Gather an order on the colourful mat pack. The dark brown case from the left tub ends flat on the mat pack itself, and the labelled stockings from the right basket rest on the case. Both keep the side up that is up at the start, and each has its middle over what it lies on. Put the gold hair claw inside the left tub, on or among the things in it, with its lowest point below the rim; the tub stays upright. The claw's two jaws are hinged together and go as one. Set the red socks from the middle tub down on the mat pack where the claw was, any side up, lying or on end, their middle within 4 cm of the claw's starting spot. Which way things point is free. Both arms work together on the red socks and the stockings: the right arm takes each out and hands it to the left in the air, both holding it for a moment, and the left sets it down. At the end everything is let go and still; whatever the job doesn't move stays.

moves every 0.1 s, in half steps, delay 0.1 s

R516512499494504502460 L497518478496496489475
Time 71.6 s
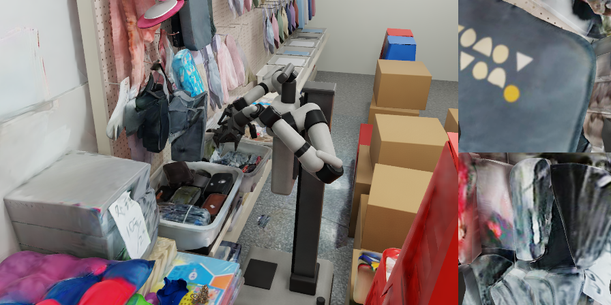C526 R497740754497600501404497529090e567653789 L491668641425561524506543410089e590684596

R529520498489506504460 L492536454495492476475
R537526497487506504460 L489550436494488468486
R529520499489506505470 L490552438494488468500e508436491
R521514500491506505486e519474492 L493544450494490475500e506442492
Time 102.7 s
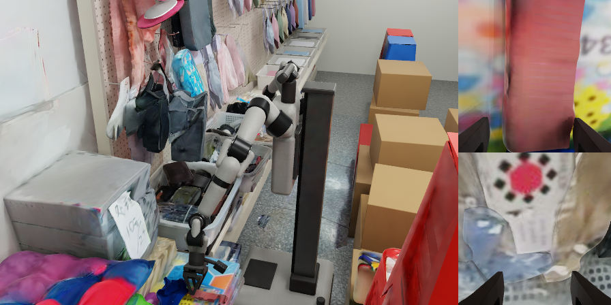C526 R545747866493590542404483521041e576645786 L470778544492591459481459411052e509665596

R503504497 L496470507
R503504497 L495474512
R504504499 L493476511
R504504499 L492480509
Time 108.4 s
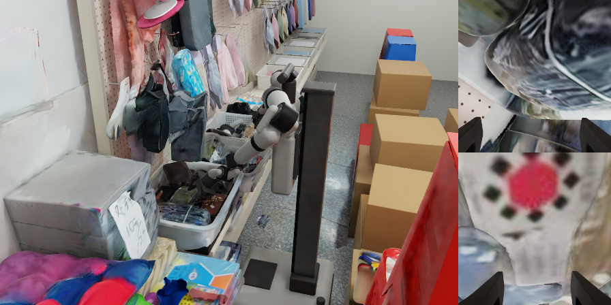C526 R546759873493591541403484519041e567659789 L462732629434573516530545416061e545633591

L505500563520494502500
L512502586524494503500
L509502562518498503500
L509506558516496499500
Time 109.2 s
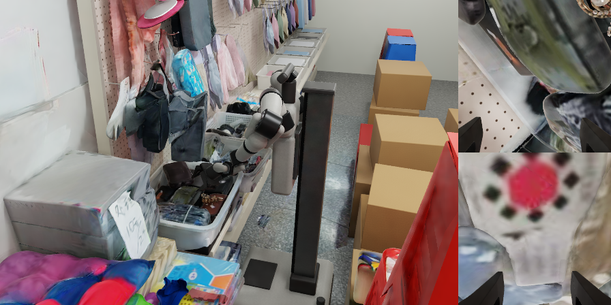C526 R546759873493591541403484519041e567659789 L465732653431567527536565433061e532639591

L505506565523492499500
L507504586527492498500e427540520
L507504558518496499500e450522520
L502502556517498501500
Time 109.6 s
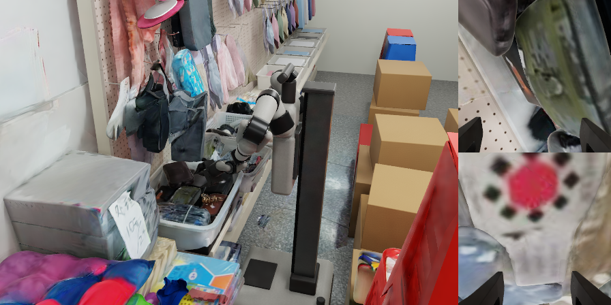C526 R546759873493591541403484519041e567659789 L468734666432565533542572445061e522646593

L489498554520490502500
L498504568523490499500
L511508549515496495500
L505506538512496498500
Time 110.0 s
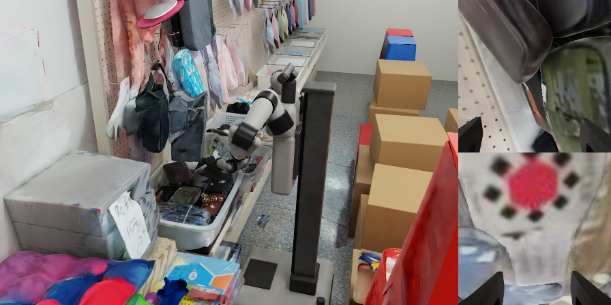C526 R546759873493591541403484519041e567659789 L467734676430561537545578457061e514653596

L500502534513494500500
L503502539514494498500
L505502530510494497500
L501500523508496500500
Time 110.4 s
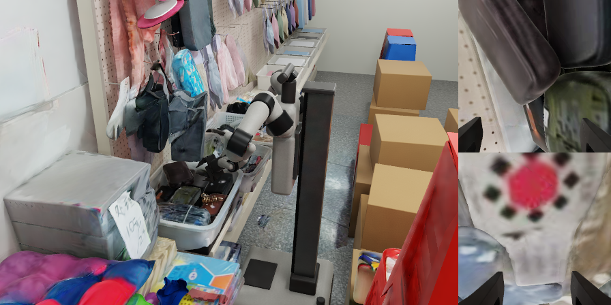C526 R546759873493591541403484519041e567659789 L468735682429559539548580465061e510659598

L500500521506498500500
L499500517506496500500
L498498515507496502500
L500498515507498502500
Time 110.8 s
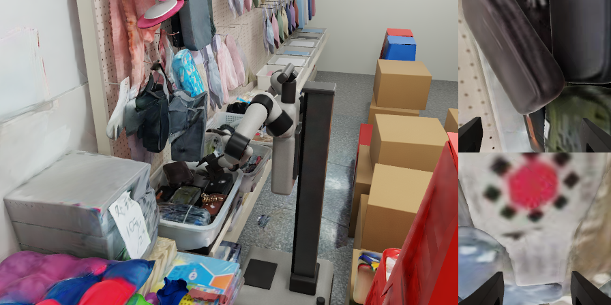C526 R546759873493591541403484519041e567659789 L468735685429558540549581469061e508663599

L500500515504498501500
L498498513
L499498509e501522498
L499498504e505518494
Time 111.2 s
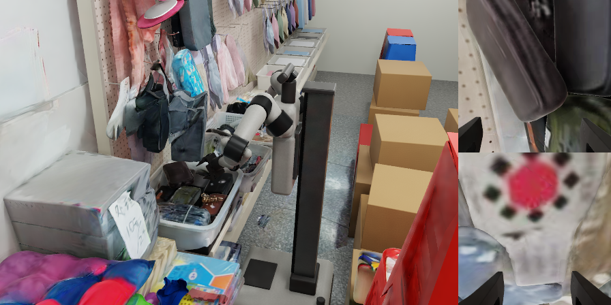C526 R546759873493591541403484519041e567659789 L468735687429557541549582471061e507665599

hold
L498504492
L498502494
L496502495
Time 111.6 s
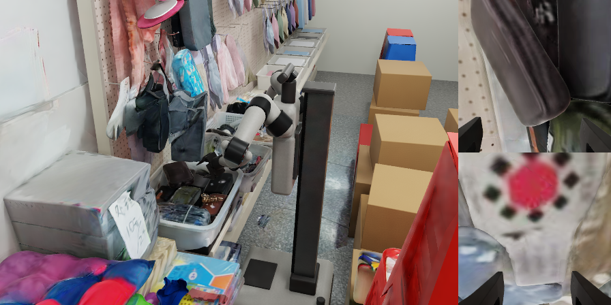C526 R546759873493591541403484519041e567659789 L468735688429556542549583472061e507667599

L497502497
L497502497
L497500497
L497500497
L497500497
L497500497
L497500497
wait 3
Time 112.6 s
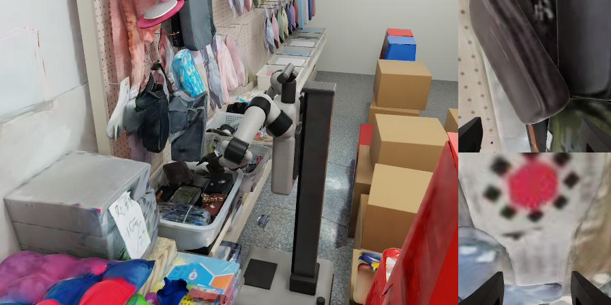C526 R546759873493591541403484519041e566659789 L468735688429557541549582472061e507669599

R497508505500500500495 L483514505504490507500
R496516507500500500495 L464530511509482516500
R495522504 L456544520512482517500
R492524494 L460554519509484514500
R496520493 L458540521505490511500e506584521
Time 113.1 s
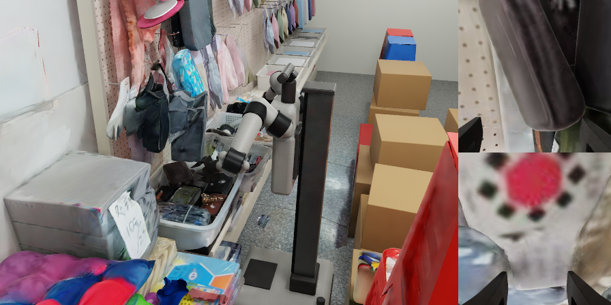C526 R546760875494591542403484520036e565662789 L460740689419547535543589481061e505680602

R497520490 L461534522504496505500e511566515
R498520488 L466532519
R500522485 L466524519
R500520487 L472514519
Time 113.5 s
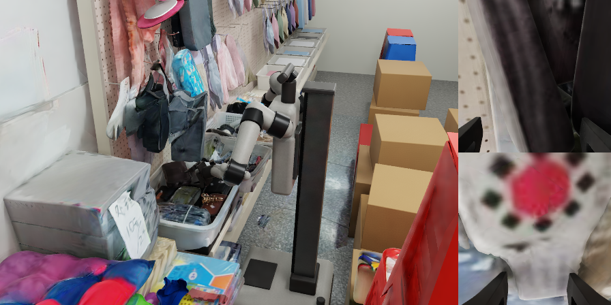C526 R546762875493590542403483519036e564663789 L452746692416543532540590485061e506692606

R500520485 L487512512e511524501
R502518485498498499526 L496508507e513520496
R502518485498498499526 L506510505
R508520485494500495517 L508506506
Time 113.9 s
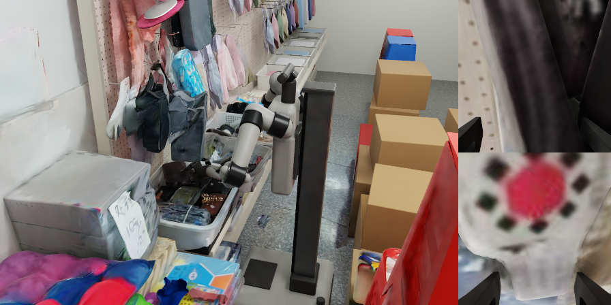C526 R544762875491589544404481518052e564663789 L448746693415542532539591485061e507695607

R514522483494500494500 L508506506
R514522483494500494500 L508504506
R512524484494500495500 L508504506
R509524483494500495500 L508506506
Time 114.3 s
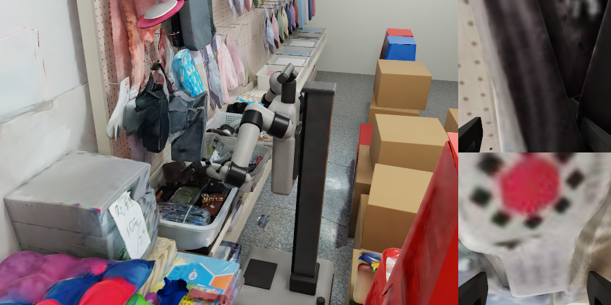C526 R544761876491589544404481518061e564663789 L448746693415542532539591485061e507695607

R509514487494500495500 L507506504
R509508487496500493500 L506506505
R507504489496500493500 L506506506
R507504489496500495500 L506504505
R506500494 L506504505e513514494
R505496494 L506506505e515516493
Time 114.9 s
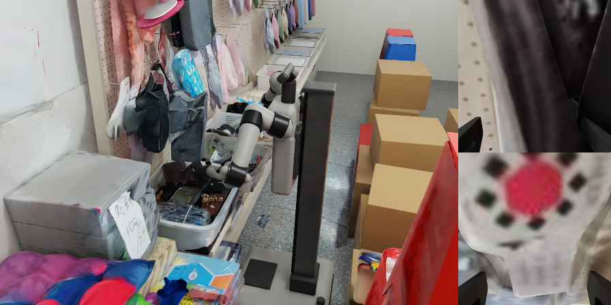C526 R544761875492590543403482519062e564662789 L448746693415542532539591485061e507696607

R505494496 L507508504
R506492498 L507506504
R506492500 L507506502
R506494500499500498494 L505506503
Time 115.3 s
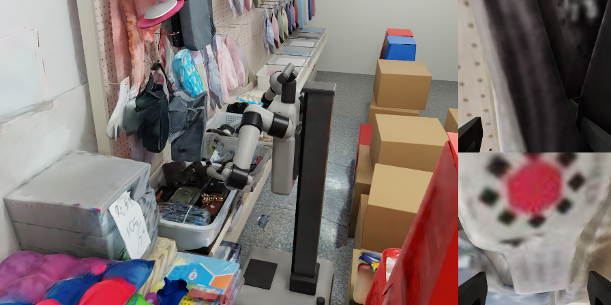C526 R544760875492590542403483519062e565662789 L448746693415542532539591485061e508697606

R506496500499500498494 L505506503
R506498500499500498489 L505506503
R504498499499500498489 L505506503
R504500499499500498489 L505506503
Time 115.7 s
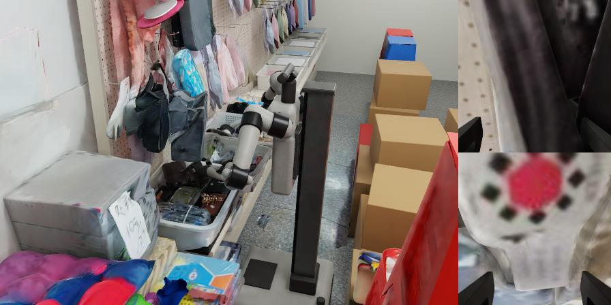C526 R545760875492590542403483519050e565661789 L448746693415542532539591485061e508697606

R504498501499500498495 L505506503
R504498501 L502504501
L502504501
hold
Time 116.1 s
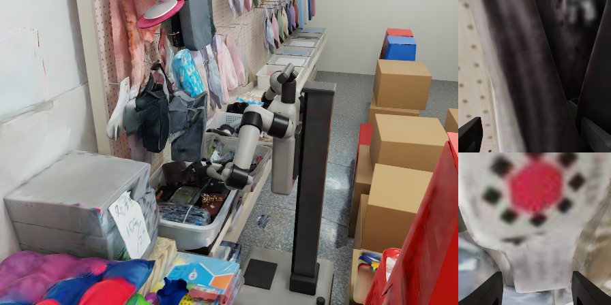C526 R545760874492591541403483518042e565661789 L448747694415542533539591485061e508697606

L502504501
L502504501
L502504501
hold
hold
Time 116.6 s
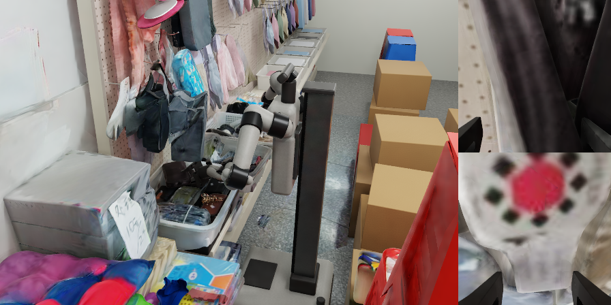C526 R545760874492591541403484518042e565662789 L449747694415542533539591485061e509697606

R501506504
R500512506
R495518504
R490526495
R489526493
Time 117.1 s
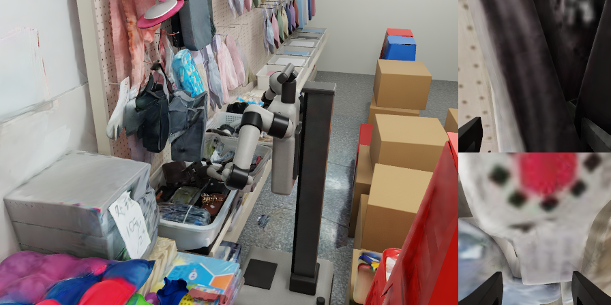C526 R546761876494590542403485519042e563663789 L449747694415542533539591485061e509697606

R492524494
R493522492
R493520490
R496520489498500501514
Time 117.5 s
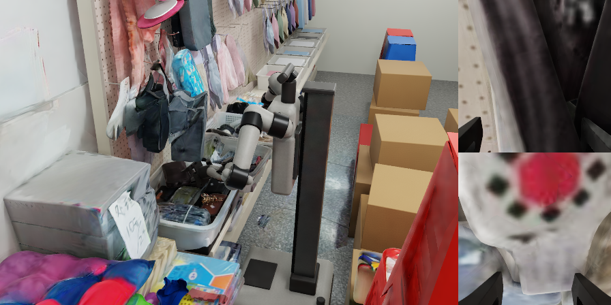C526 R546762877494590543403484519042e562666789 L449747694415542533539591485061e509697606

R496522489496500501514
R496524489496500501509
R500530487
R503532489
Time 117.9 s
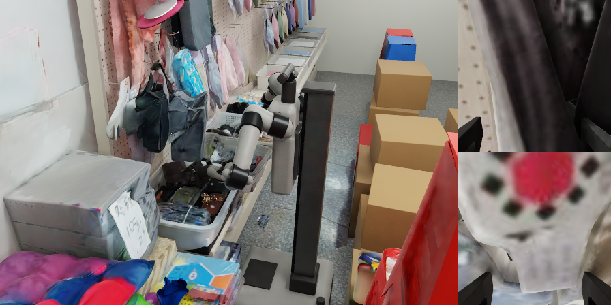C526 R545761878492590543404482520055e561667789 L449747694415542533539591485061e509697606

R502540487
R500542487
R500542481
R502536480
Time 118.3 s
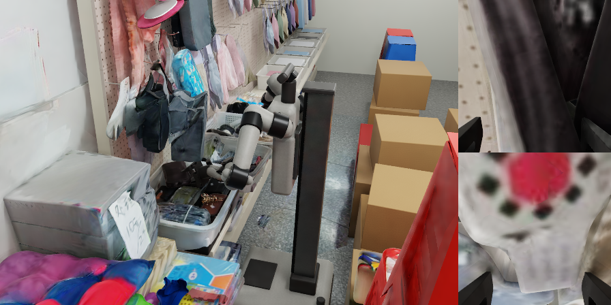C526 R545762879492590543404482520055e560669789 L449747694415542533539591485061e509697606

R502534479
R502534479497498497500
R502534479
R502532480495498497500
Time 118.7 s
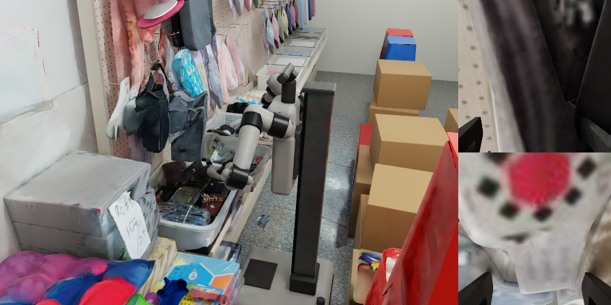C526 R545763879492590544404482520055e559669789 L449747694415542533539591485061e509697606

R502532480495498497500
R502532480495498497500
R502532480495496497500
R502532480495496497500
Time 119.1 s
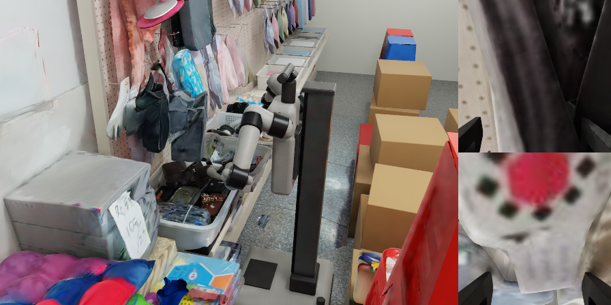C526 R545763879492590544404482520055e559670789 L449747694415542533539591485061e509697606

R502532480
R502532480
R502532480
R502532480
R502532480
R502518485
R501502491
R501490491
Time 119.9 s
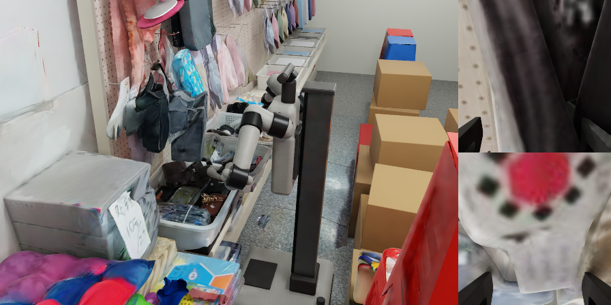C526 R545762879492590543404482520055e560669789 L449747694415542533539591485061e509697606

R501478491
R498482494500502500494
R497488503502502501494
R499496502501502502489
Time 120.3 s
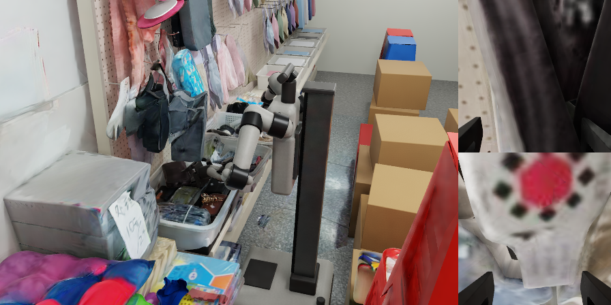C526 R545761877493591541403484518051e561666789 L449747694415542533539591485061e509697606

R501500502500502500492
R500502500500500500495
hold
hold
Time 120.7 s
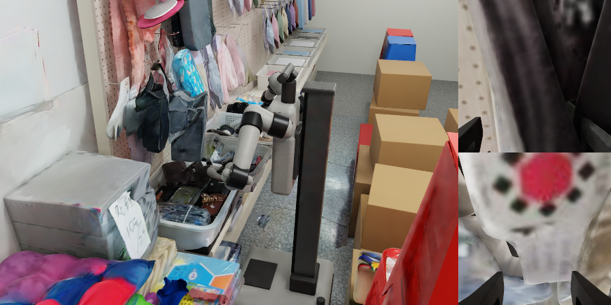C526 R546760877494591541403485519041e561666789 L449747694415542533539591485061e509697606

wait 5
R494508500
R492516500
R493524496
R495528491
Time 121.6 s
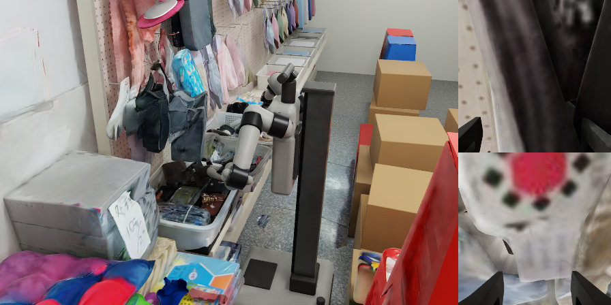C526 R545761878493590542403484519041e560667789 L449747694415542533539591485061e509697606

R496524493
R498522494
R498522492
R499524490
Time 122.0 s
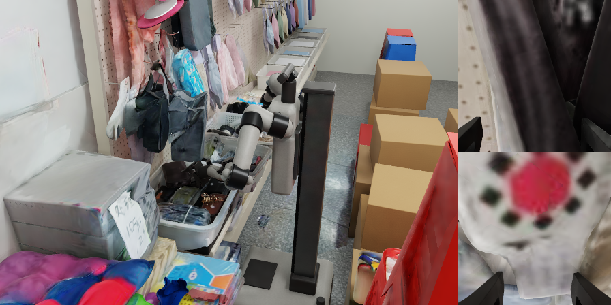C526 R544763879493590543403483519041e559670789 L449747694415542533539591485061e509697606

R498528488
R500530485
R501528483
R501526483
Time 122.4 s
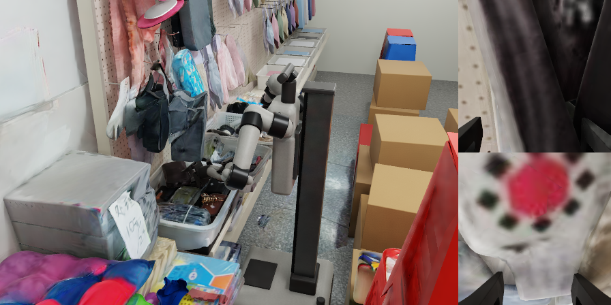C526 R544763880492590544404482520041e558671789 L449747694415542533539591485061e509697606

R501526483495496497500
R501526483495496497500
R503526482494498495500
R501524483
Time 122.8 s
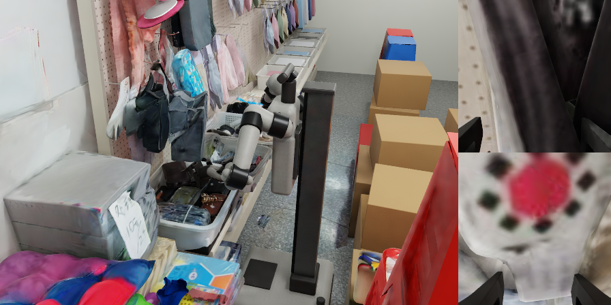C526 R544764880492590543403482519041e558672789 L449747694415542533539591485061e509697606

R500522485
R500522485
R502522485
R501522483
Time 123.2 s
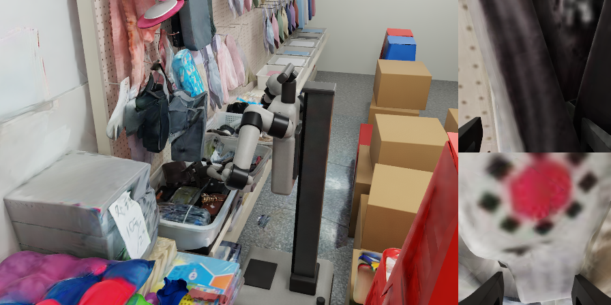C526 R544764880492590543403482519041e558672789 L449747694415542533539591485061e509697606

R502522485
R502520485
R502520485
R500520485
R502520485
R502520485
R504520484497498497494
R507520483497498497494
R510518484
R512514486
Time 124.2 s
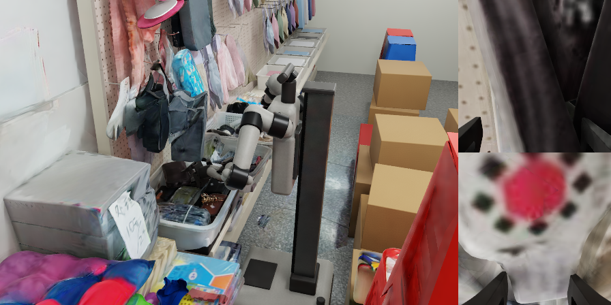C526 R545765879492590543403482518036e558672789 L449747694415542533539591485061e509697606

R509514489
R507514489
R505514490
R505514490
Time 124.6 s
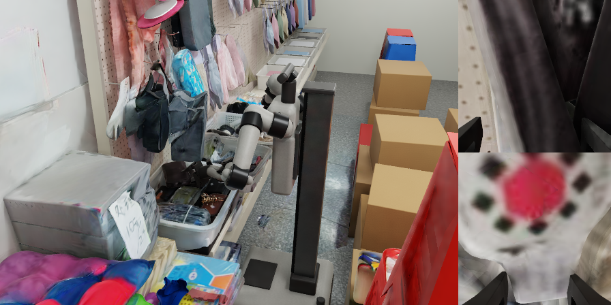C526 R545765879491590543403482518036e559672789 L449747694415542533539591485061e509697606

R505514490
R505514490
R505514490
R505514490
R505514490
R506512492
R504510493
R504510493
R504510493
R504510493
R504510493
R504510493
R504510493
R504510493
R504510493
R504510493
R501502496
R499494498
R499494498498500499513
